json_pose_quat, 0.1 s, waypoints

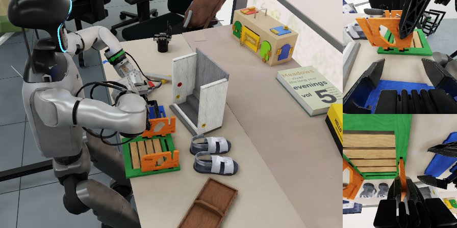R 239 -26 60, 33 -1 -94, 2 100 -1, 8. L 236 32 32, 6 -93 -37, -100 -6 0, 79. Camera 159 -756 767, 16 73 -67, 98 -21 0
{"right": {"position": [0.239, -0.026, 0.060], "rotation": [0.169, 0.012, 0.986, -0.005], "gripper": 0.008}, "left": {"position": [0.236, 0.032, 0.032], "rotation": [0.386, 0.602, -0.566, 0.410], "gripper": 0.079}}

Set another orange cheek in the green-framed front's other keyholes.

{"right": {"position": [0.235, -0.025, 0.056], "rotation": [0.169, 0.003, 0.986, 0.001], "gripper": 0.000}, "left": {"rotation": [0.386, 0.599, -0.568, 0.411], "gripper": 0.080}}
